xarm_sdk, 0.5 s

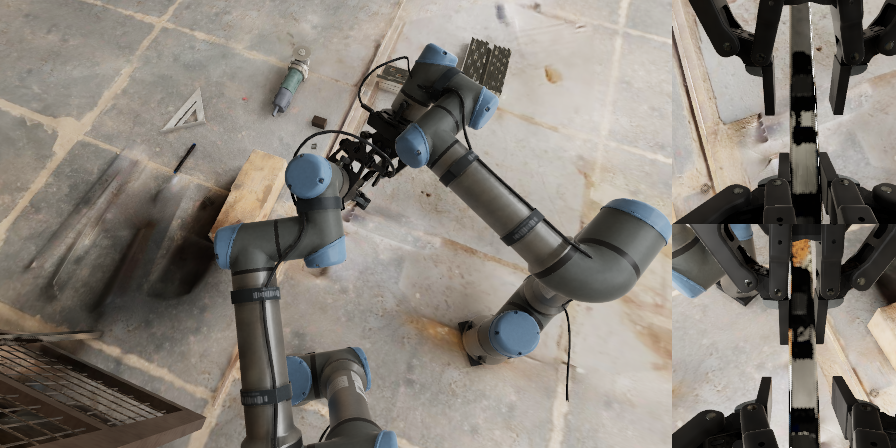R 422 19 444, -41 52 -75, 79 61 0, 42. L 390 63 446, 29 -36 -89, -78 -62 0, 20. Camera -8 183 1269, 36 -7 -93, -19 -98 0
right.set_servo_cartesian([422.4, 19.3, 444.4, -179.9, -41.4, 127.8])
right.set_gripper_position(410)
left.set_servo_cartesian([390.0, 62.6, 446.0, -180.0, -27.7, -51.7])
left.set_gripper_position(197)

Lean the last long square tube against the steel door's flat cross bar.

right.set_servo_cartesian([427.8, 12.3, 459.3, -179.9, -41.4, 127.9])
right.set_gripper_position(850)
left.set_gripper_position(0)
